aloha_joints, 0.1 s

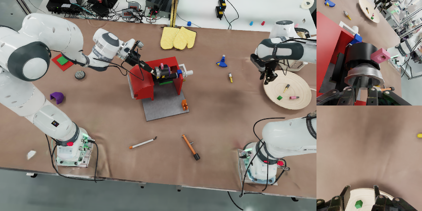R joints -5 -6 5 -140 -10 119 -98, 403 -551 169, -25 -18 -95, 92 28 -29, 42. L joints -32 0 -2 -138 -81 123 77, 344 92 240, -24 -83 -50, -66 -24 72, 16. Camera -283 28 1110, 44 3 -90, 9 -100 1
[-0.550, 0.006, -0.036, -2.409, -1.421, 2.148, 1.351, 0.19, -0.081, -0.101, 0.096, -2.440, -0.179, 2.080, -1.719, 0.49]

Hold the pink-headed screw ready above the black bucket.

[-0.552, 0.028, -0.042, -2.393, -1.426, 2.163, 1.364, 0.00, -0.130, -0.115, 0.052, -2.476, -0.221, 2.135, -1.796, 0.50]
